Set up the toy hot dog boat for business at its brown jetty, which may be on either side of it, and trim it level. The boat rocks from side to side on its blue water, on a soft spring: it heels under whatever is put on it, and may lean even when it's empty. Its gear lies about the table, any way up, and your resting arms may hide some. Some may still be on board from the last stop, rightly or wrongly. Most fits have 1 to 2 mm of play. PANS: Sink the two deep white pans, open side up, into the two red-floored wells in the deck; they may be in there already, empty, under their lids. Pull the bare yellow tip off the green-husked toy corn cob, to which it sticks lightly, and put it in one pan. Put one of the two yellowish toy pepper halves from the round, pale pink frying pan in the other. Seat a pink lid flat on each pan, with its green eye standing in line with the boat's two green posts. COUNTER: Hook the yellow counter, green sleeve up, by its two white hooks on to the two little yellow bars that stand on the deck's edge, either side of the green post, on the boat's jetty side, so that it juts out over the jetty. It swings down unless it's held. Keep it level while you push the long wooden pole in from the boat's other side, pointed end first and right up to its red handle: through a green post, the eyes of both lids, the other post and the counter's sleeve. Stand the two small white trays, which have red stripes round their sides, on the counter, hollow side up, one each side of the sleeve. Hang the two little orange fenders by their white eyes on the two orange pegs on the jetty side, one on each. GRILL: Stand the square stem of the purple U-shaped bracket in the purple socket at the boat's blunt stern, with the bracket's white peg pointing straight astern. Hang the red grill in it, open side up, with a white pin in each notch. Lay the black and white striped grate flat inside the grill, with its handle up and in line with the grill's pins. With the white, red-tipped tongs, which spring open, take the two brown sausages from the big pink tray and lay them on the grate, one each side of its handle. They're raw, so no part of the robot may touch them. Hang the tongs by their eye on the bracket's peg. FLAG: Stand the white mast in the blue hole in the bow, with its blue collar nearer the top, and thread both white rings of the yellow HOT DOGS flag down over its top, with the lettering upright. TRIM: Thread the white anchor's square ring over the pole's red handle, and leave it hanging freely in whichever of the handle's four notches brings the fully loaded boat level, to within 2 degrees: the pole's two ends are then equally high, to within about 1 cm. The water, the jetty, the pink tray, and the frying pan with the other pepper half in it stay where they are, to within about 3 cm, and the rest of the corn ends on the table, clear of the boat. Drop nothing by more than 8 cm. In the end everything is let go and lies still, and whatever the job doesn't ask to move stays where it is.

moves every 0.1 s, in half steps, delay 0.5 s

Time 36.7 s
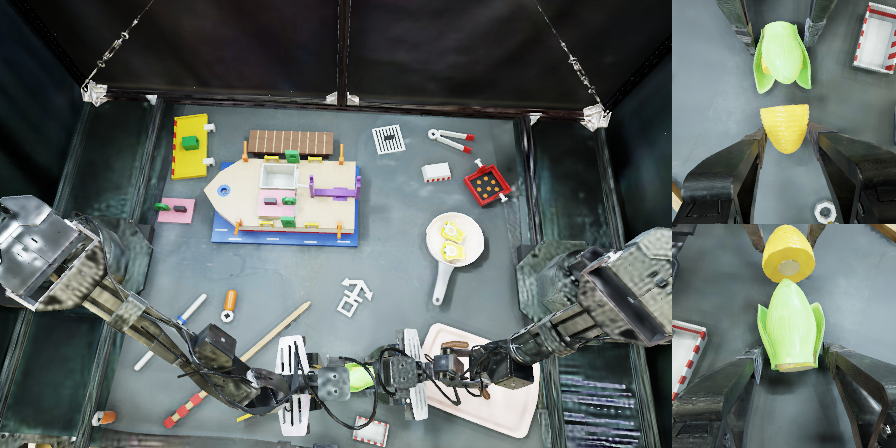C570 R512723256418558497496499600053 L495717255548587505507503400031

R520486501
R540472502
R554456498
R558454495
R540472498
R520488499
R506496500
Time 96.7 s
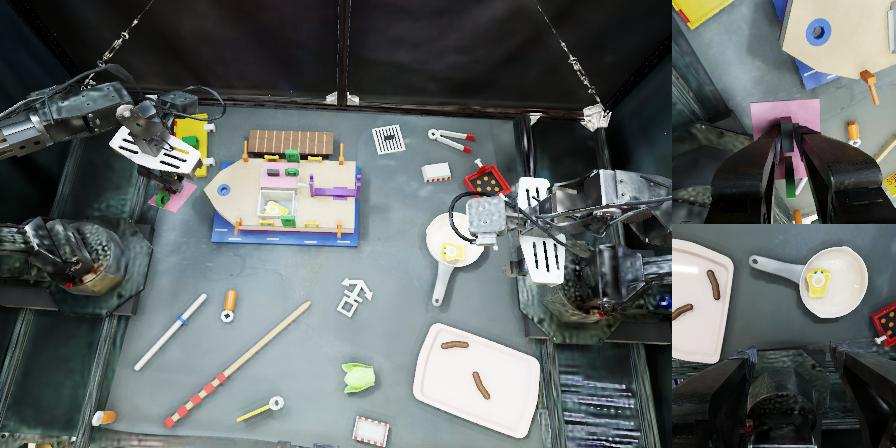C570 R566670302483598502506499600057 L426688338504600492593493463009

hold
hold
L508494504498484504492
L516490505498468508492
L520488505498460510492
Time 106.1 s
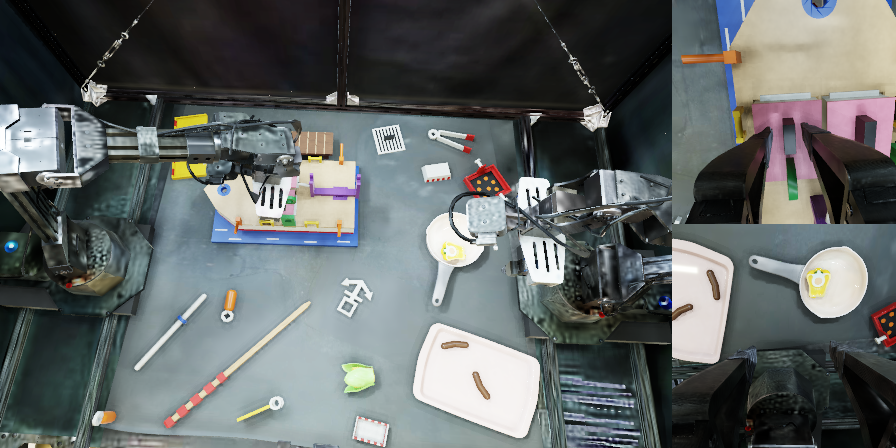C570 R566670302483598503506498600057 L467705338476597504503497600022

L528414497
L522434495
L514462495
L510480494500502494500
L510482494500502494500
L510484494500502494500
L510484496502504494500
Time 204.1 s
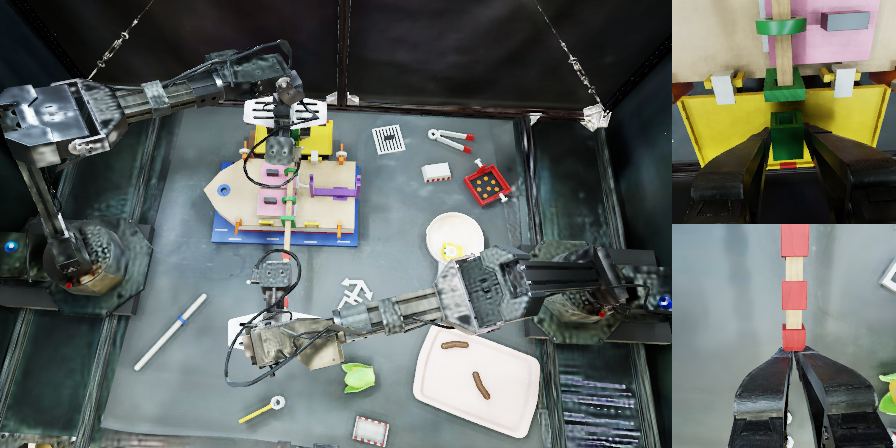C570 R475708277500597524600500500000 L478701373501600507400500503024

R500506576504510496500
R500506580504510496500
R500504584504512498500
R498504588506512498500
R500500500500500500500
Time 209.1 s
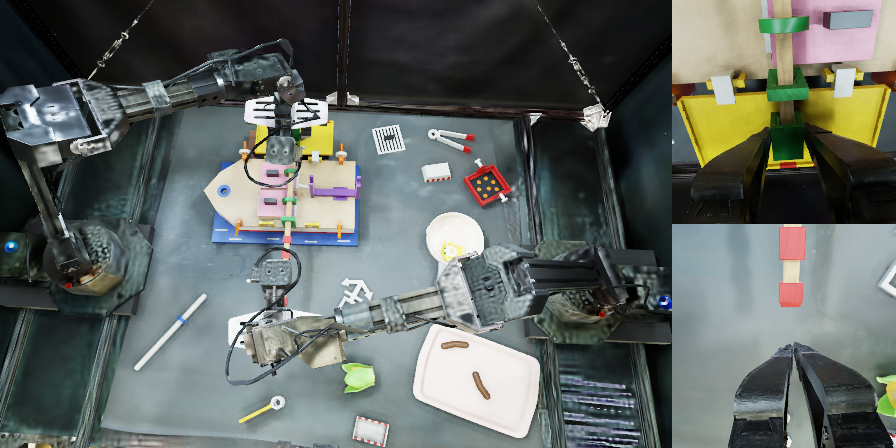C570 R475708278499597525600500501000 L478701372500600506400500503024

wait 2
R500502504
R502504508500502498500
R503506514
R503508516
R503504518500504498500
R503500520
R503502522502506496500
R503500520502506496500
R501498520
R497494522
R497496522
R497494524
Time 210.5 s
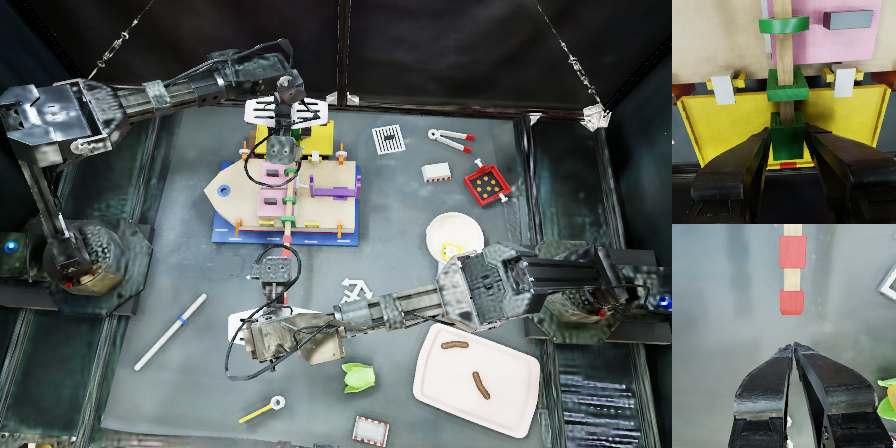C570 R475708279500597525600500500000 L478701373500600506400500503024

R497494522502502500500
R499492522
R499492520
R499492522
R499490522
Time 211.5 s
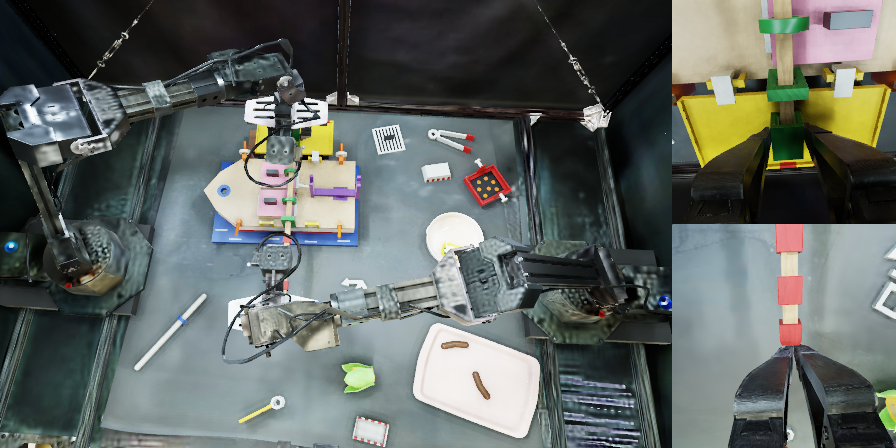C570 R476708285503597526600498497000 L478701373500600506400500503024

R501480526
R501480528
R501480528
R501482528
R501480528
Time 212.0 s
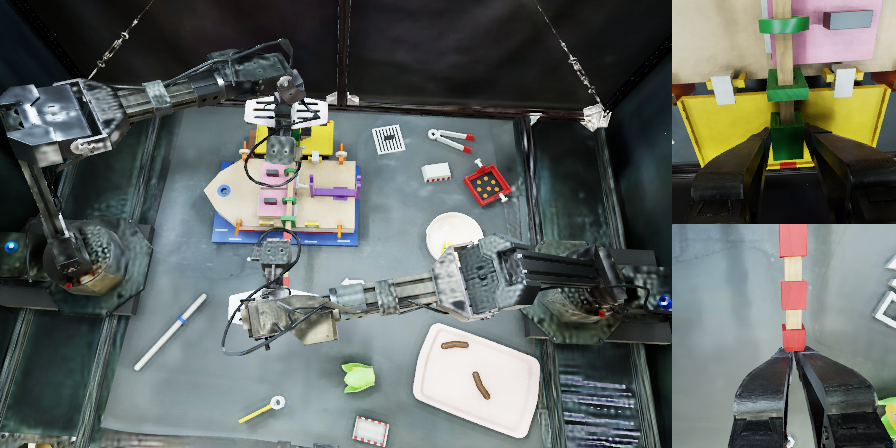C570 R475709287503597526600497497000 L478701373500600506400500503024

R499480526
R501482524
R501482522
R501482520
R501482520
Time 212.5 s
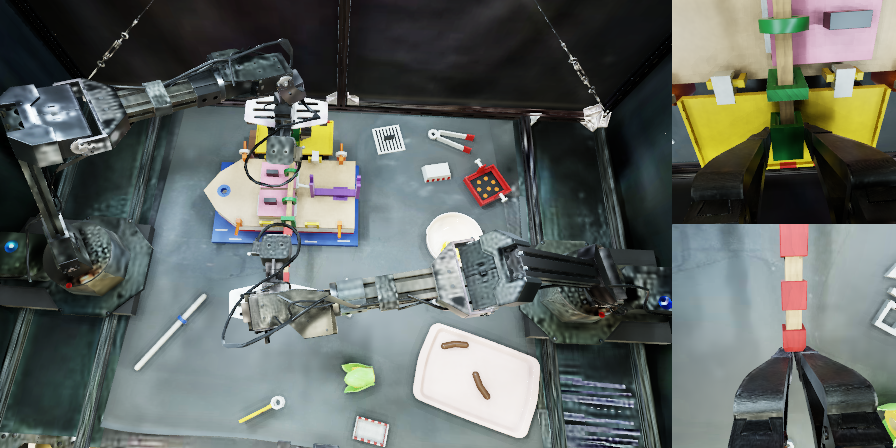C570 R475708289503597525600497497000 L478701373500600507400500503024

R501482518
R501484514
R500488502
R500494500
R500496500
hold
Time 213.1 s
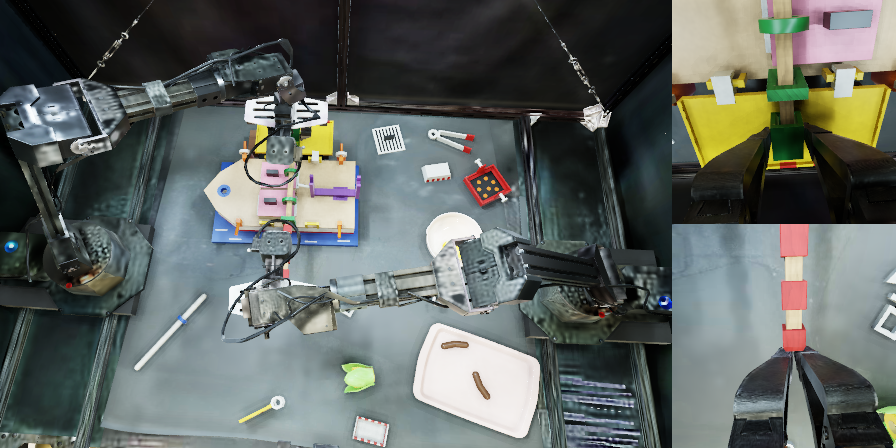C570 R475708291503597526600498497000 L478701373500600506400500503024

hold
hold
hold
R499490478 L500500498498500500515
R498480454498498500500 L500500500498500500515
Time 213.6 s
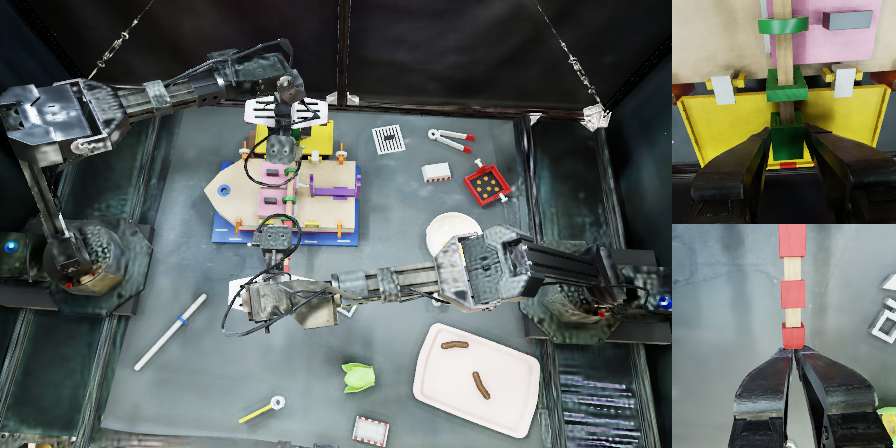C570 R475706292502597526600498497000 L478701373500600507400500503024

R496456454 L500486500500500500511
R498450458 L500476502
R501458468 L502468502
R501480478 L504470502
R499500484 L504462502
R499514488 L504456504
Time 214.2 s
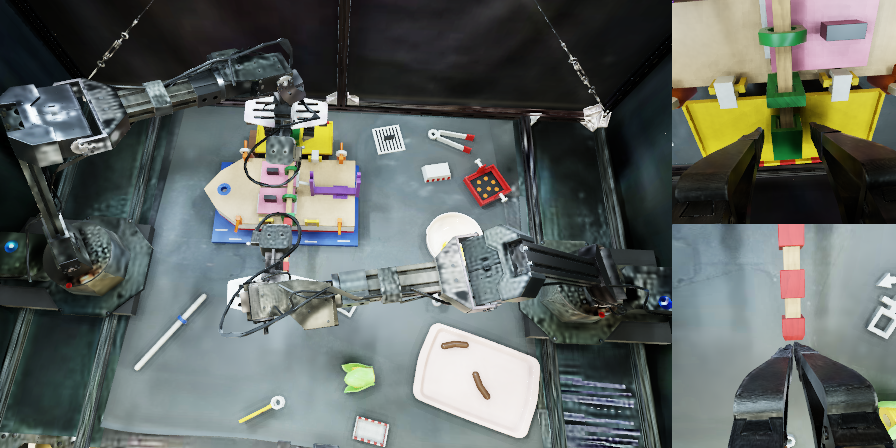C570 R475702291502597526600499496000 L478701372500600505400500503037

R498518490 L504454502
R498520490 L504456502
R500520492 L504460502
R500520494 L504464502
R500520494 L504466500
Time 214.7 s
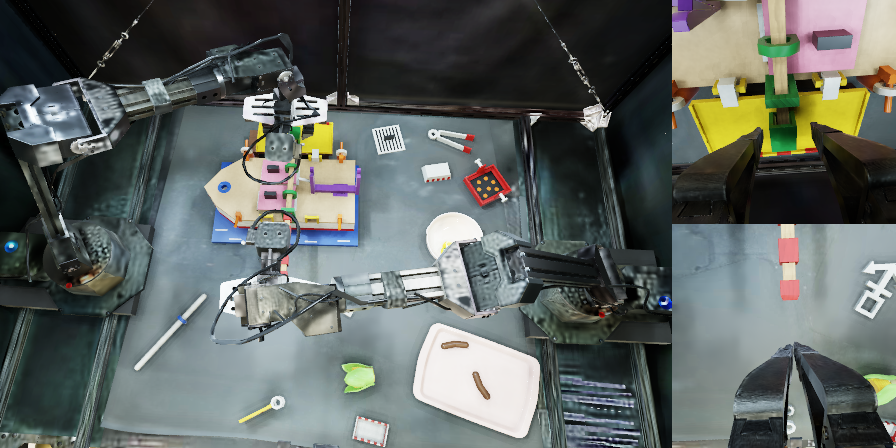C570 R475692288501597525600500496000 L477699372498600505400498503037

R500518496500500496500 L504466500
R500516496 L504466502
R500516496 L504470502
R498518494 L506474502504500496500
R498516494 L504478502
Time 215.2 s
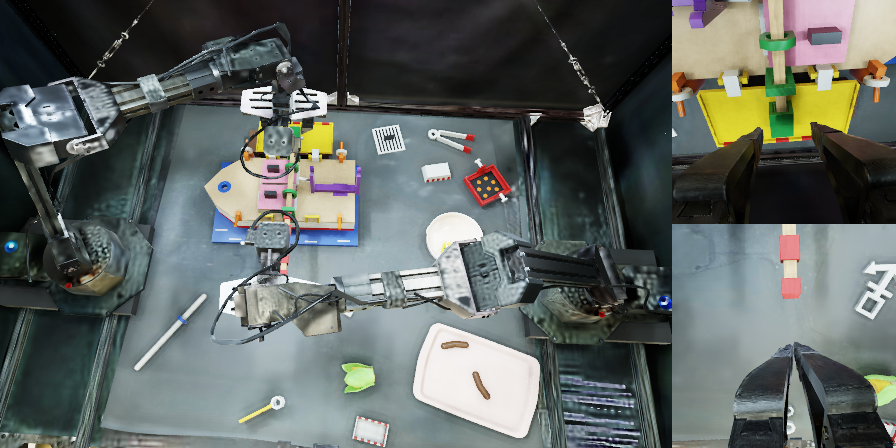C570 R475692288501597525600500497000 L477694372498600505400498503037

R498516494 L504480500
R498516496 L506480500
R498516494 L506480500
R500512496 L504486500
R498504496 L502492500
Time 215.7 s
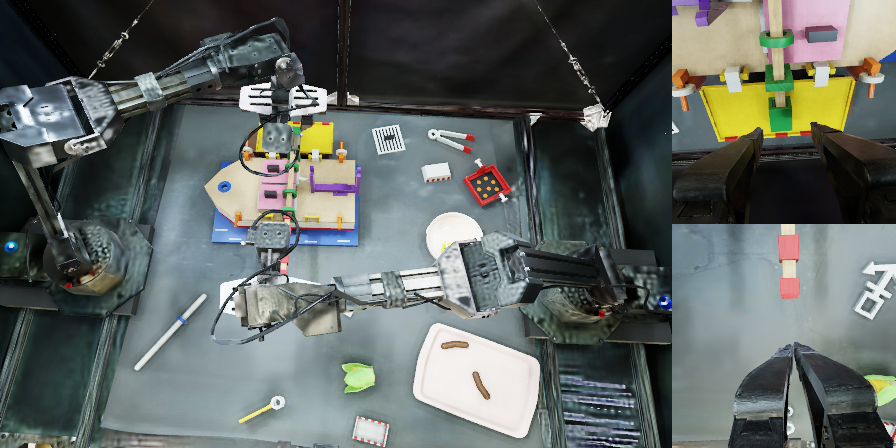C570 R475692288501597525600500497000 L477692372498600505400498502037

R498502498 L502496500
hold
hold
hold
R503504470496500504514 L495492476500490498500
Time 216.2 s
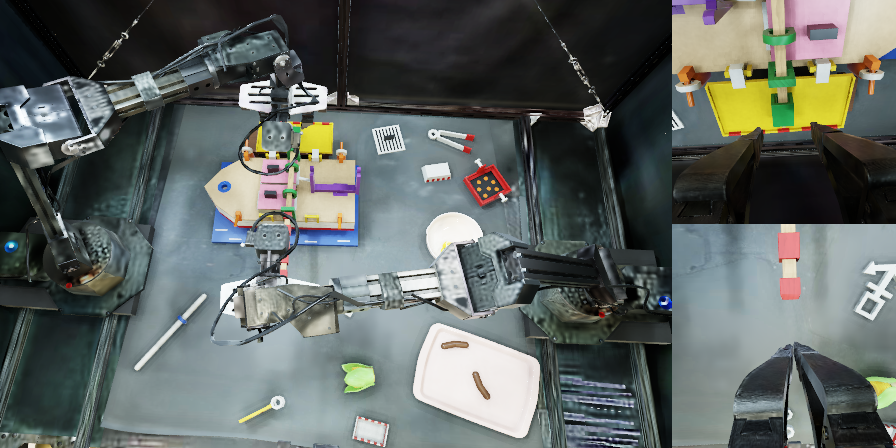C570 R475694288502597525600499497000 L478690372499600506400499503037

R505508440492500510506 L490486450498480498500
R514506417491498514500 L485478437498476498500
R520494403489496517500 L481480435496474498500
R520492413489496517500 L479482445496476498500
R526496419487498515506 L478484447496474498500
R533496424487500515506 L474486447498474500500
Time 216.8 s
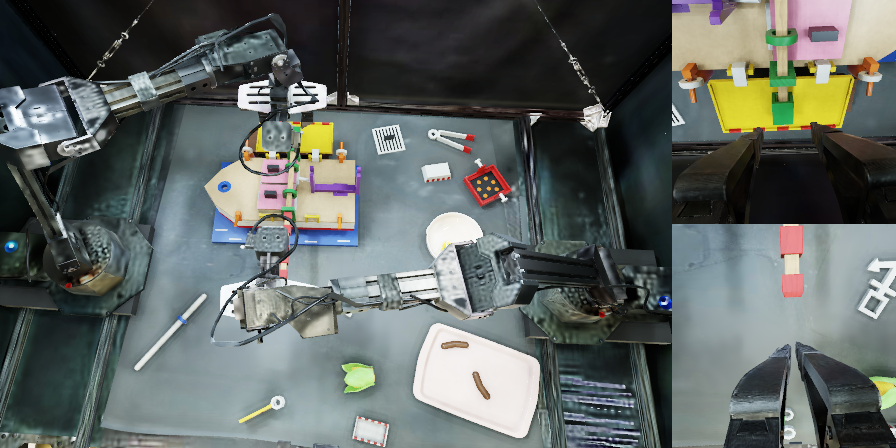C570 R475696286502597524600499496005 L478688370501600506400501498037

R535498424487502515505 L476486447498474500500
R542500422485502513505 L473488445496474498500
R551504424484500511500 L470490447496472498500
R553502427484500511500 L468492449496474500500
R557504433484502511500 L468494449496474500500
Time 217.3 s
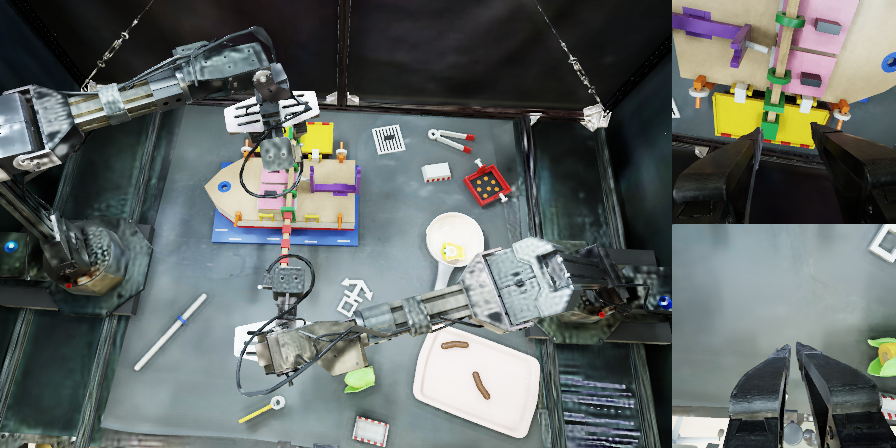C570 R479700269492598516600508497005 L475681358504600506403505478037

R561504435484504511500 L468494449496474500500
R563506441484504509500 L468496449496474498500
R568508445482504507507 L466498452494474500500
R574512449482504507507 L464500454494474500500
R572510453484506507500 L464504456494474500500
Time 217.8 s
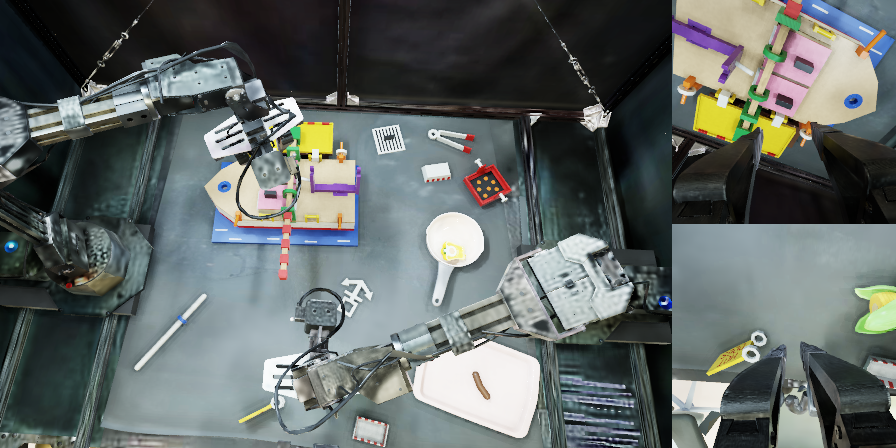C570 R488703254485599506599516494010 L469675347506600506410508457037

R578512456484506505500 L462506456494474500500
R582514460482506505500 L462506456494474500500
R581516466482506505500 L464506458494474502500
R583518472484506503507 L462510460494474502500
R585520478484508501507 L460512462494472502500
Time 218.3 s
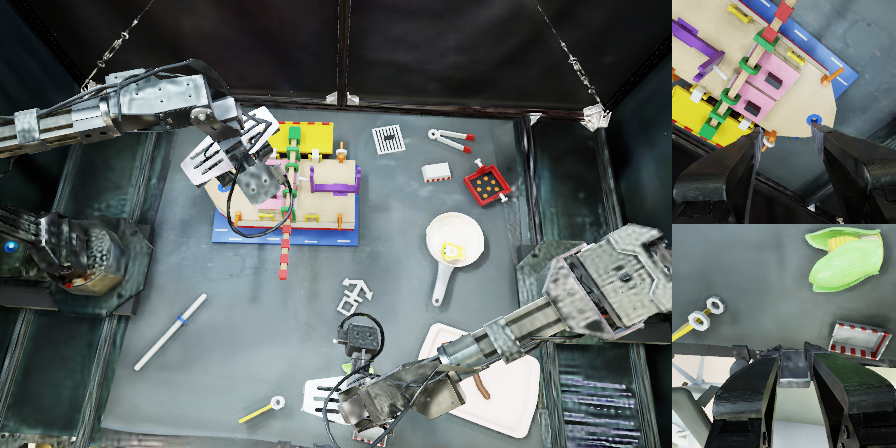C570 R501706243479598495597521488016 L463671336509599505422510438037

R585520480484508501500 L460512464494474502500
R557514485490504500500 L452514458492470502500
R532508493 L446514454492464502500
R512506497 L440518453492462502500
R506506498 L442520457490462502500
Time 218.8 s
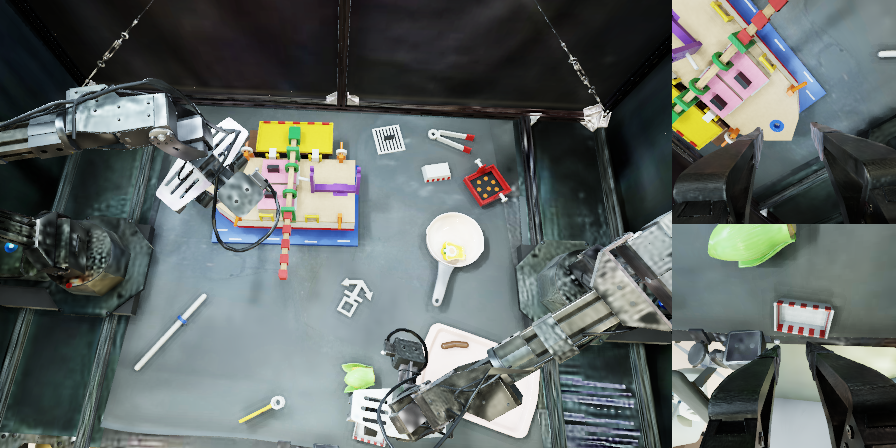C570 R517709236475595485595522480021 L455668327511599504438511422037

R506504496500500500500 L461520472494476504500
R506506496 L465518480494478502500
R508506498 L465520482494476502500
R508506496 L467518481494476502500
R508506496 L473522483496480506500
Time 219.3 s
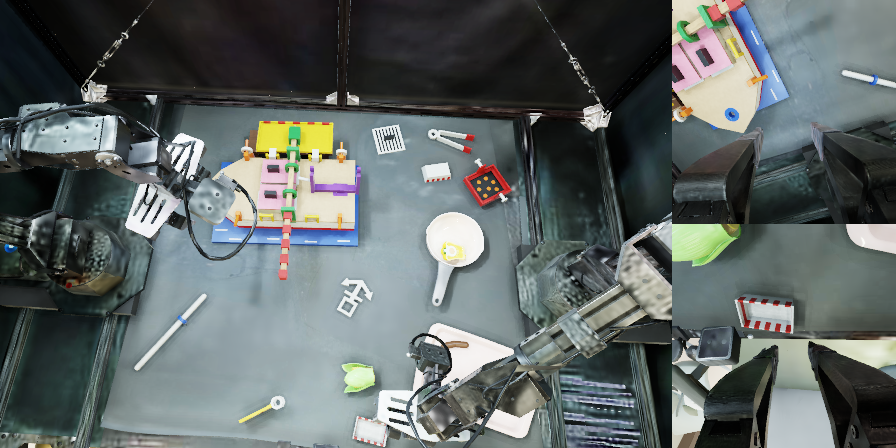C570 R524710233473594480595522477023 L443667317515599502462508408037

R508506496 L477524487496484508500
R508506500 L481524489496488508500
R506506500 L486524493498490508500
R504504502 L488522495498492508500
R502504500 L488522495498492508500
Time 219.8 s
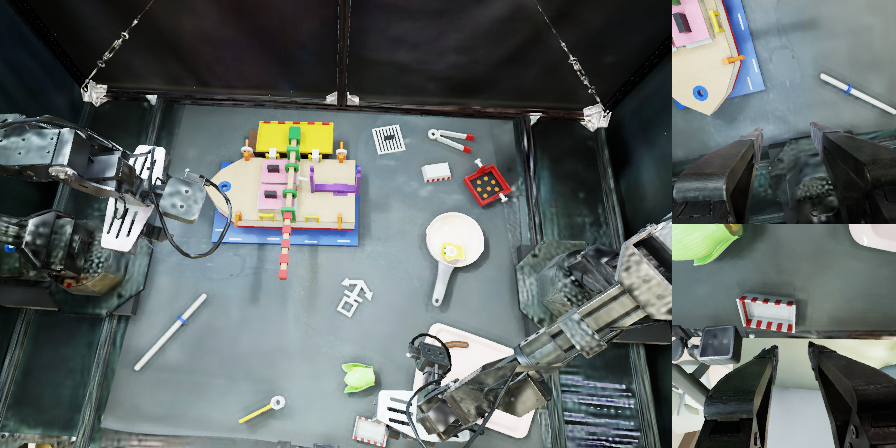C570 R524710233472594480594523476023 L435667312519598500481504402037

R502504500 L488522495498492508500
R502502502 L490524494498492508500
L494522496498494508500
L498522498500498508500
L500520498500500508500
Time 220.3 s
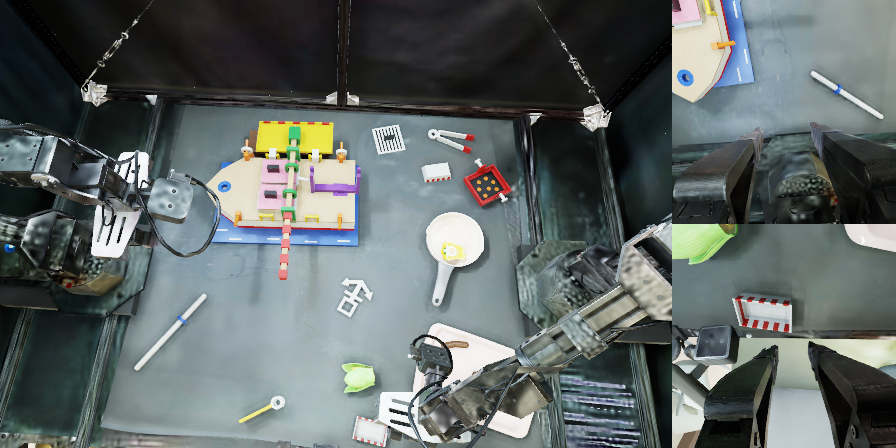C570 R525710233473594480595523477023 L431668310519598499490501400037

L502520500500500508500
L502520500500500508500
L502520502500498510500
L504514502500500506500
L502510500
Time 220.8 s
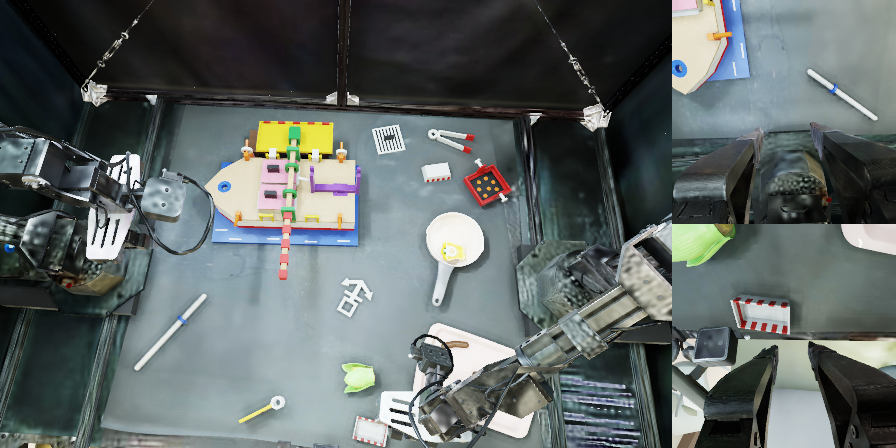C570 R525711233473594480595522477023 L429668309520598499494500400037

L500506500
L500502500
hold
hold
hold
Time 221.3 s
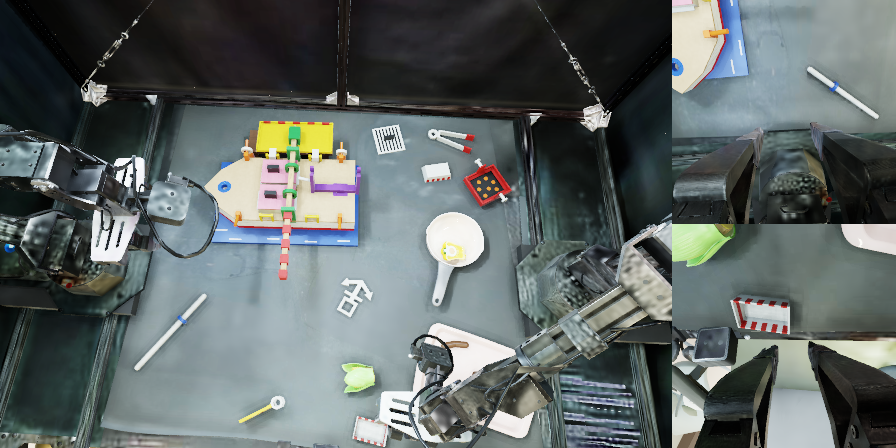C570 R525711233473594480595522477023 L429670309517599499494500400037

hold
R496516498
R490530492500500498500
R486540491
R481536487500498500500
R481522487
R484518491
R486518493
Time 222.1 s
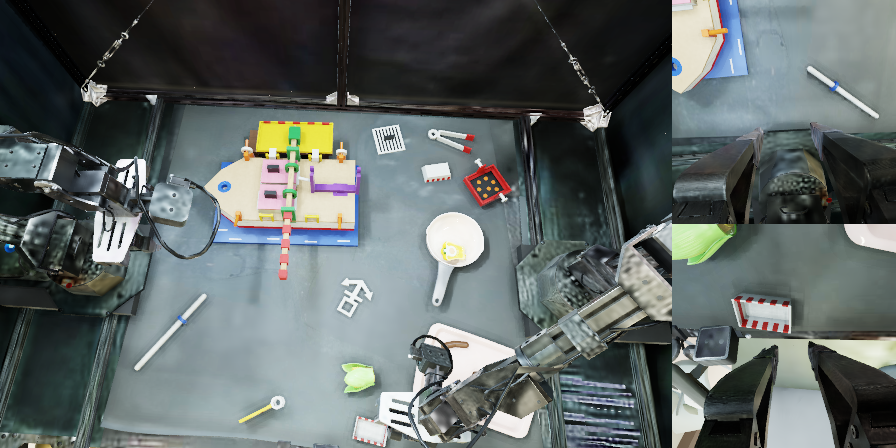C570 R525712233473594480595522476023 L429670309517599499494500400037

R488520493
R488516493
R488514495
R490508496
R494510498
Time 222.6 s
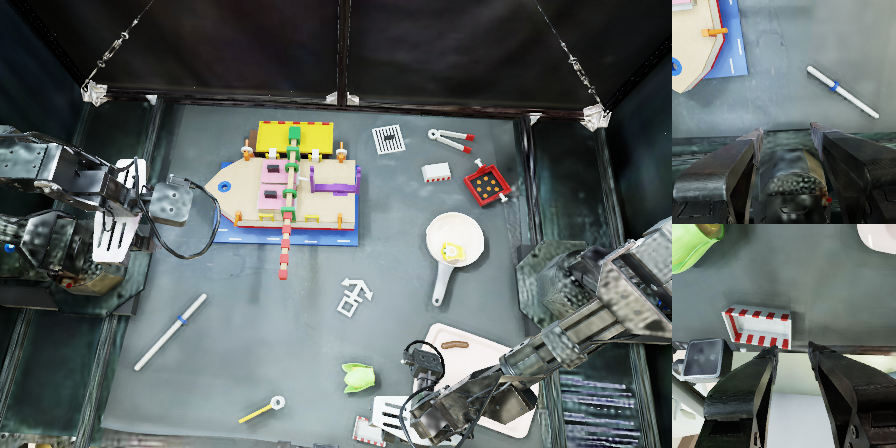C570 R523718231473594480595522476023 L429670309516599499494500400037

R496510498
R496512500
R498510500
R500508502
R500508502
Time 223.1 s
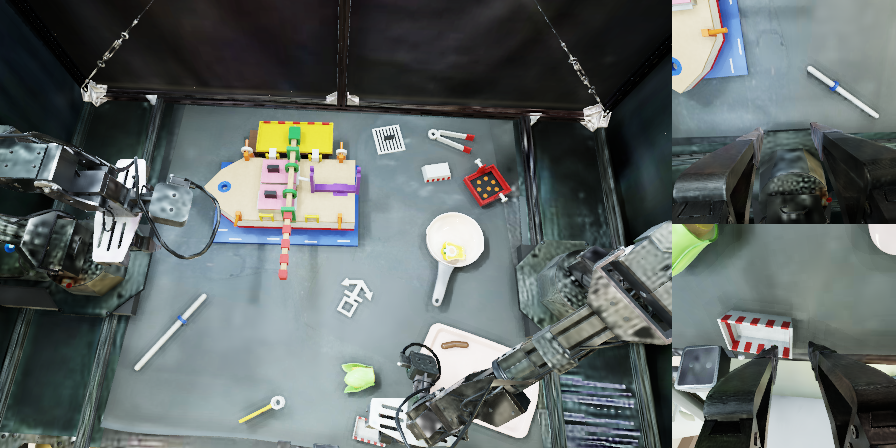C570 R522721230473594480595522476023 L429670309516599499494500400037

R500508504
R500508504
R502508502
R500506504
R500504502
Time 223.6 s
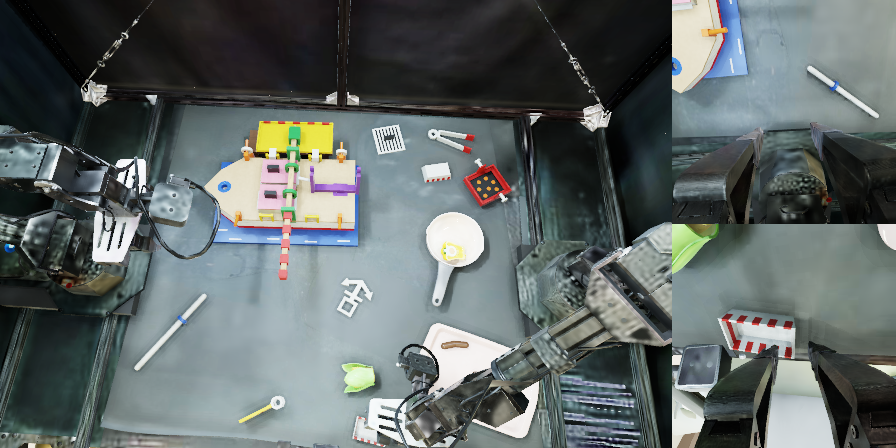C570 R521721230472594479594523476023 L429670309516599499494500400037

hold
hold
hold
hold
R498500502500502500477
R500500500500500500477
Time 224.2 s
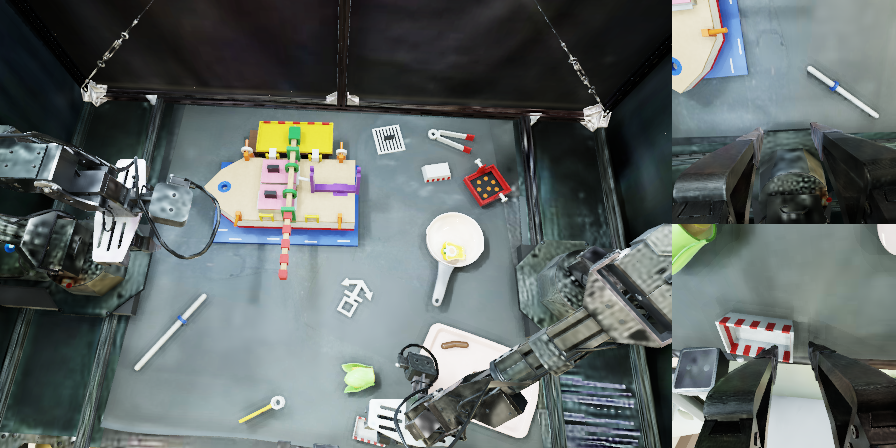C570 R522722230473594480595522477023 L429670309516599499494500400037

R500500500500502498489
hold
hold
hold
hold
hold
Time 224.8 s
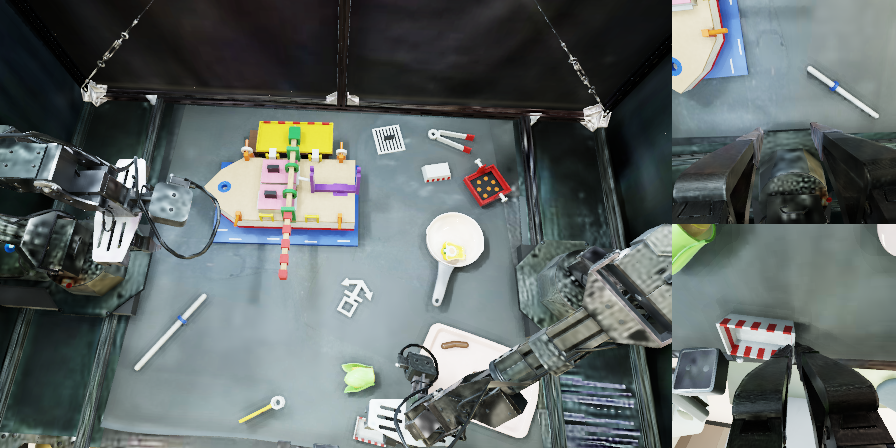C570 R522722230473594480595522477001 L429670309517599499494500400037

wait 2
R494466506
R491432512500504500499
R468410538498514502499
R449402560494524504499
R445416573494528502499
R451428568496526502499
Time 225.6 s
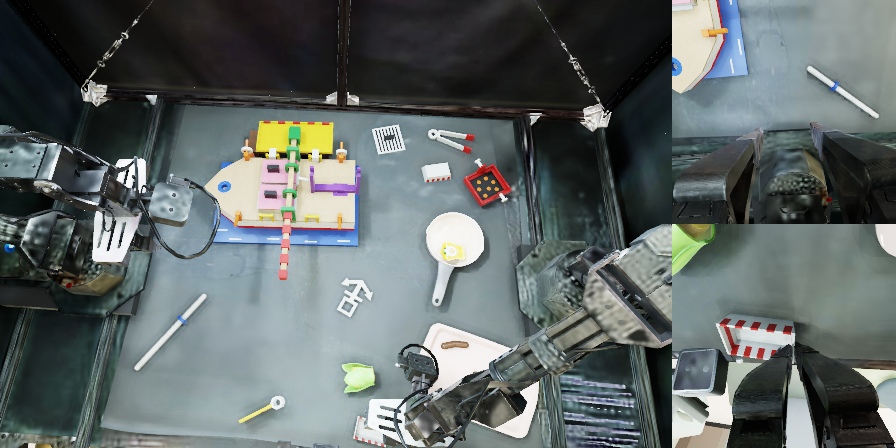C570 R522722230474595480595521477001 L429670309517599499494500400037

R459438558496520504499
R465440556496518504499
R465436560496520504499
R467434564496522504499
R476448543496516506499
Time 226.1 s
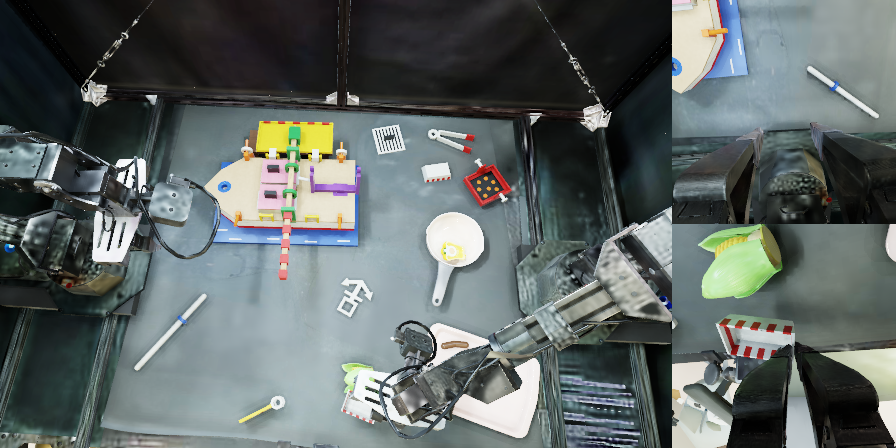C570 R515709242475595484591518464001 L429670309517599499494500400037

R477440557498518506499
R474428579498524504499
R473416603496532504499
R477412613496534504499
R485420599496530504499
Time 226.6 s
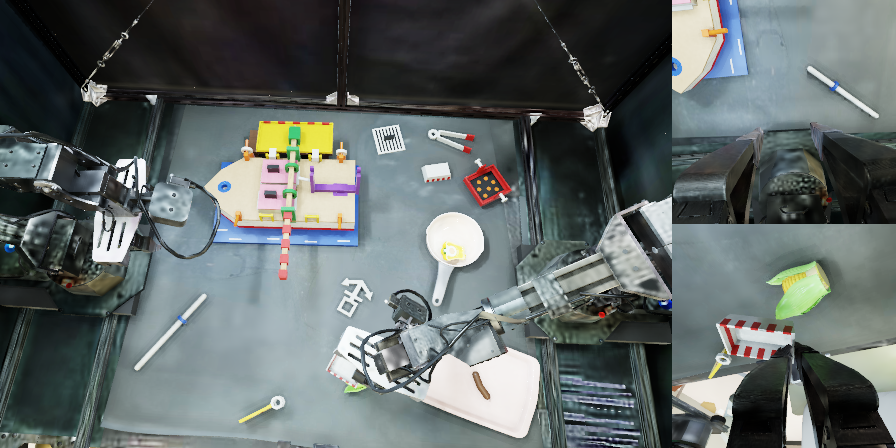C570 R509701256474596488585517450001 L429670309517599499494500400037

R492428580498524504499
R493434570498522504499
R496450544498514506499
R488456551498514506499
R483462561498518504499
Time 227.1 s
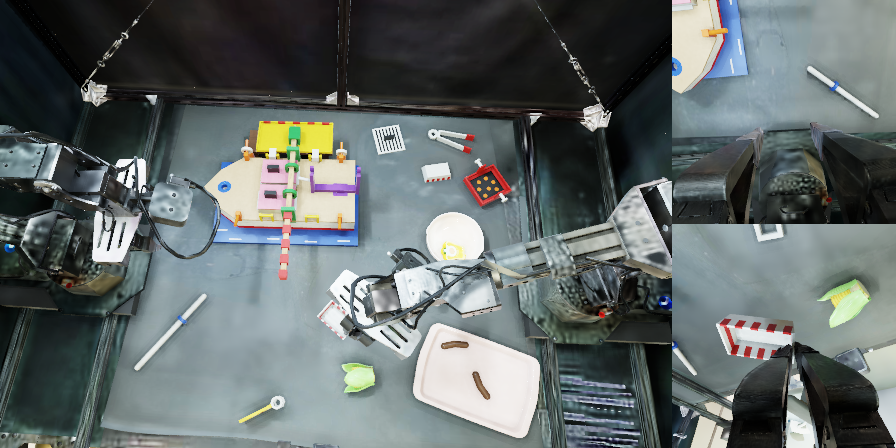C570 R505689275473596492573515433001 L429670309517599499494500400037

R477460575498522502499
R482472553498516502499
R476486551498516502499
R467490558498516502499
R461492570498520502499
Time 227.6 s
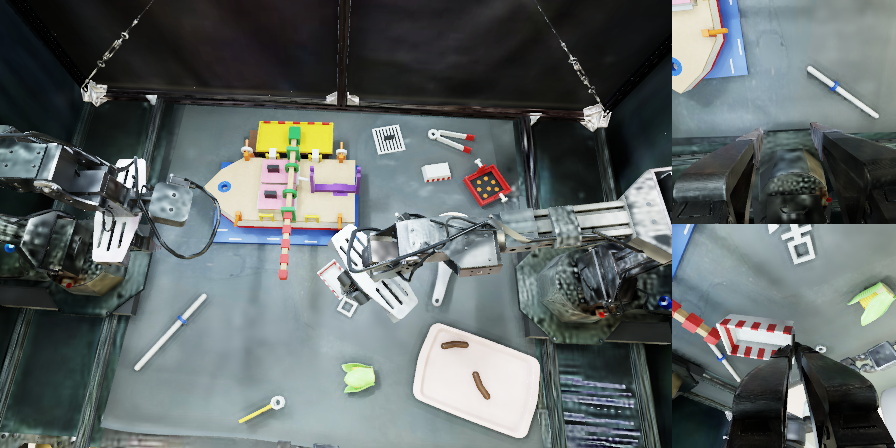C570 R503681289472596495562514423001 L429670309517599499494500400037

R472492553500514502499
R474492553500514502499
R471494559500516502499
R465498574500520502499
R477494557500514504499
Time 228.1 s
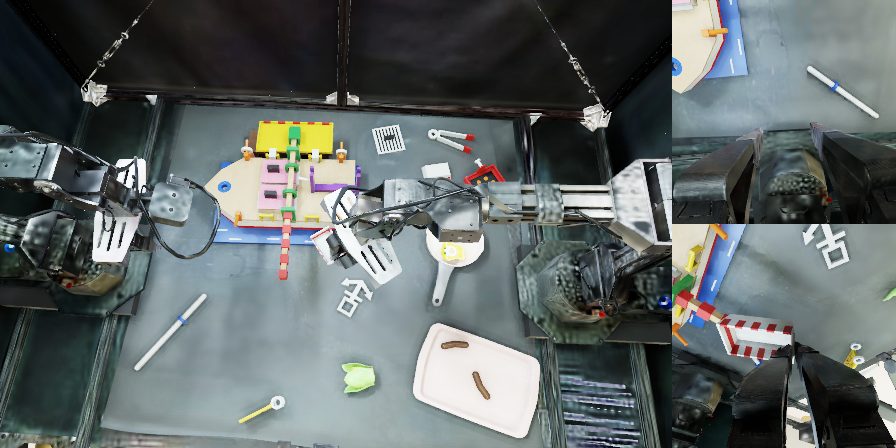C570 R499678303472596497551512415001 L429670309517599499494500400037

R479496557500512504499
R477496565500514504499
R474498577500518502499
R481494559500514502499
R487494559500514504499
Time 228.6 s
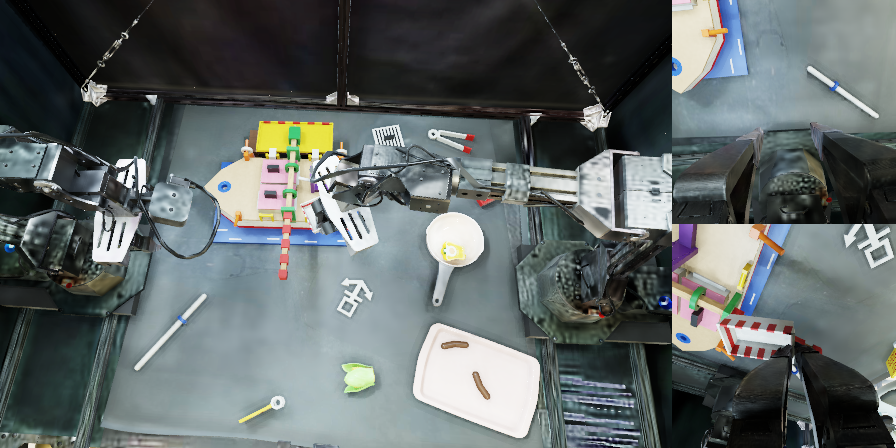C570 R493679317473596500540511409001 L429670309517599499494500400037

R485498565500514504499
R484500577498518502499
R489494561500514504499
R493496560500512504499
R493498564500514504499
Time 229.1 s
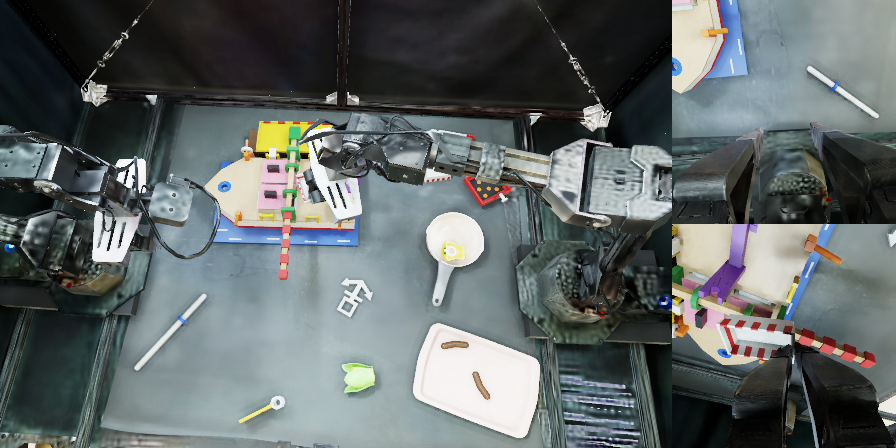C570 R489681330474596502530510405001 L429670309517599499494500400037

R494498576500516504499
R497494560500514504499
R499494562500514504499
R499496566500514504499
R499500574500516504499
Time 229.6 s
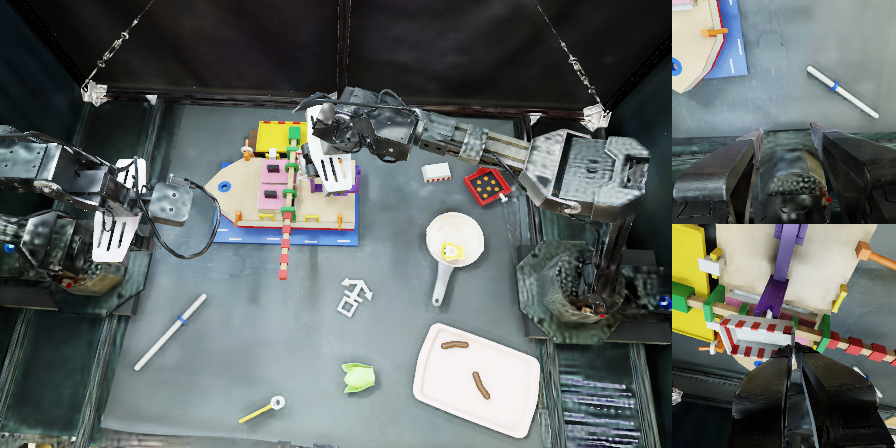C570 R488684344474597504519509402001 L429670309517599499494500400037

R504508580502518504499
R503512572502516504499
R501510558502512504499
R498502540502508504499
R497502522502504506499
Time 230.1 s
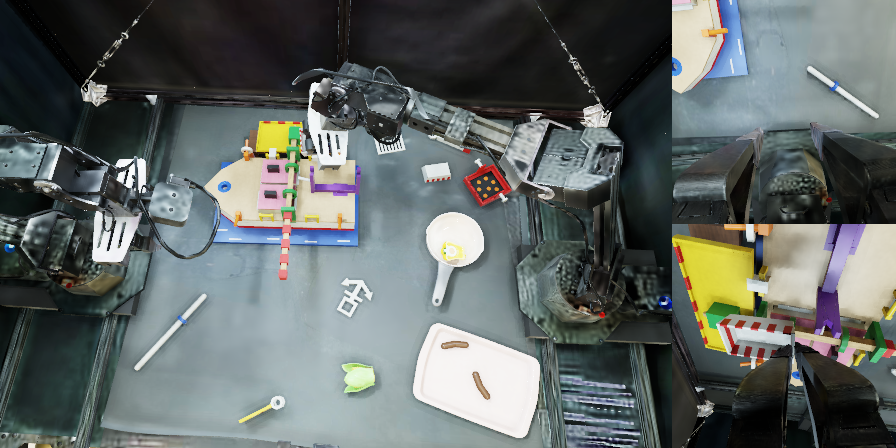C570 R488687358475597506509508401001 L429670309517599499494500400037

R494506508502502506499
R496508502
R500512498
R498510496
R498506498
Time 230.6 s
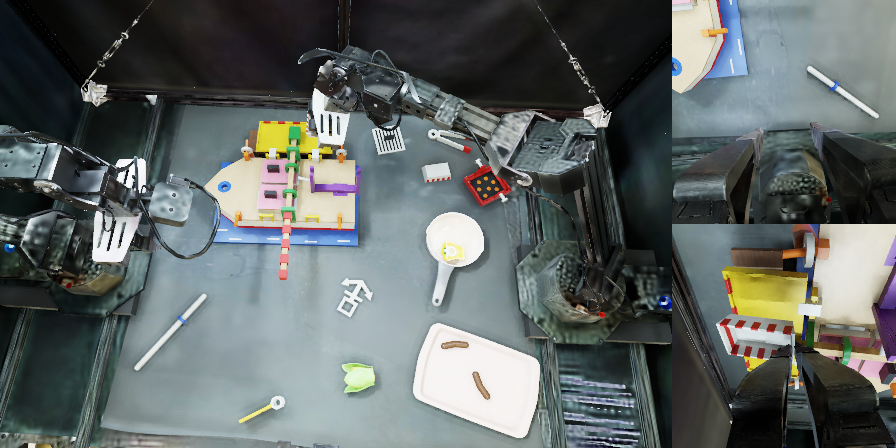C570 R489693371476597507499507400001 L429670309517599499494500400037

R500504498
R500504498
R500504498
R500502498
R498496498
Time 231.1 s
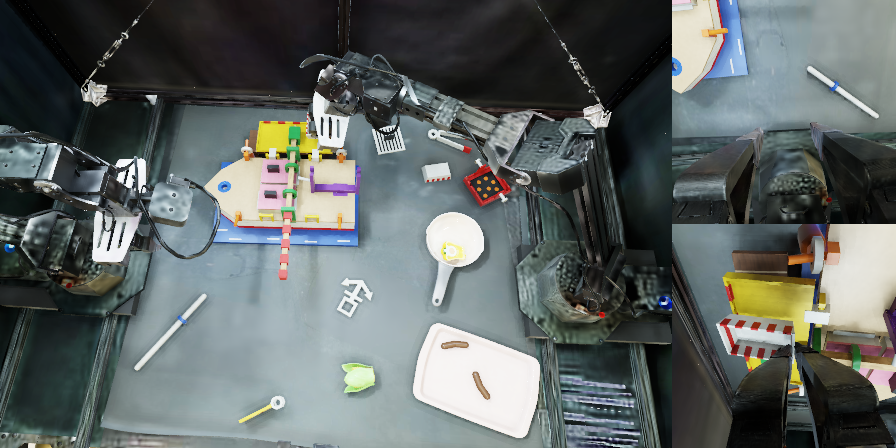C570 R489696372475596508498508400001 L429670309517599499494500400037

R498494498
R500492498
R500492498
R498488498
R498488498
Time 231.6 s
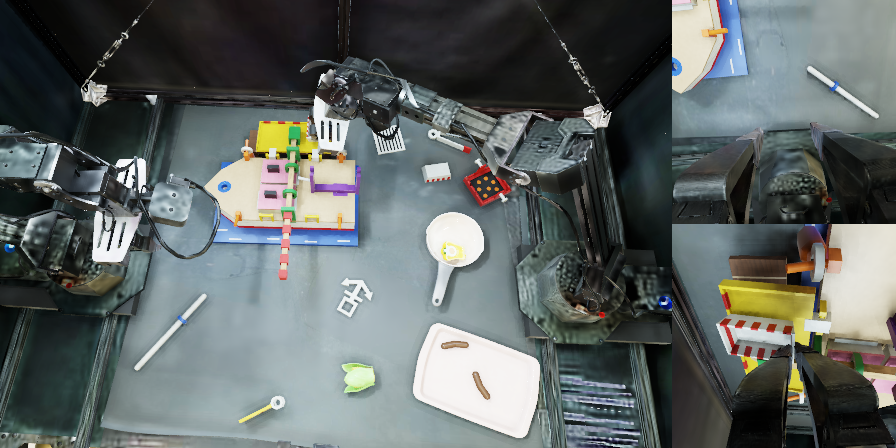C570 R489699372475596508498508400001 L429670309517599499494500400037

R500490500
R500488500
R498488500
R498488500
R500492500
R500494500
R500496500
hold
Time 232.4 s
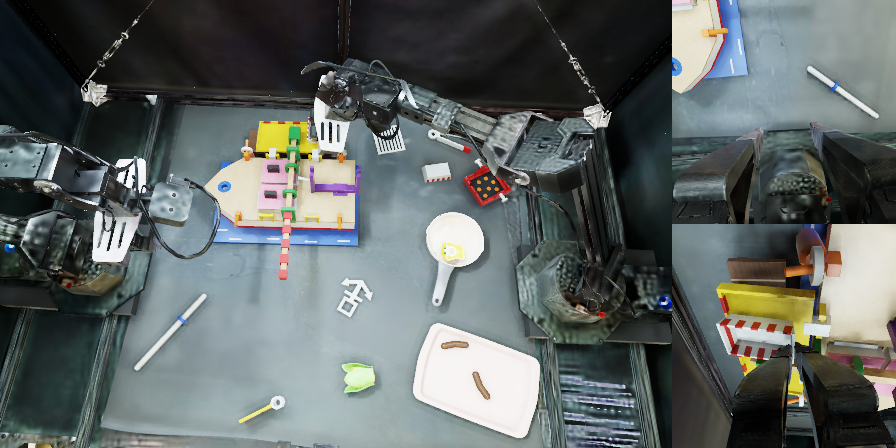C570 R489700372475597508498508400001 L429670309517599499494500400037

hold
hold
hold
R498500496
R496500494
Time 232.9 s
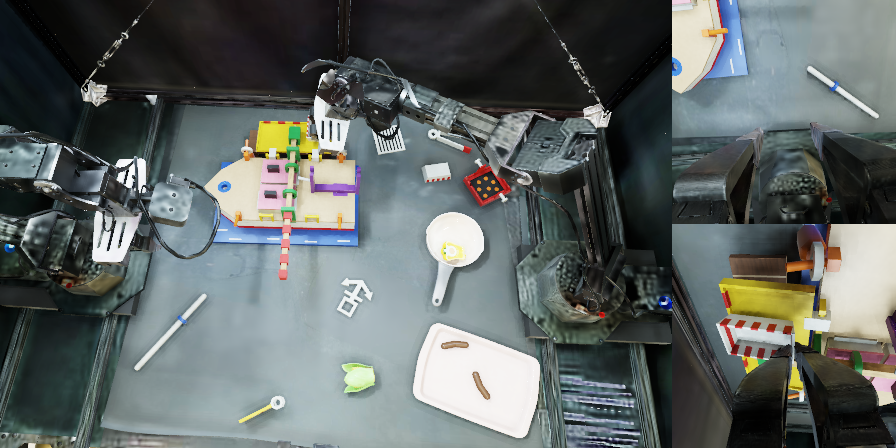C570 R489698372474596509498508400001 L429670309517599499494500400037

R496506492
R496510490
R496514490
R493514488
R496514490
R496514494
R500514496
R500518498
R500516498
R500510498
R500510498
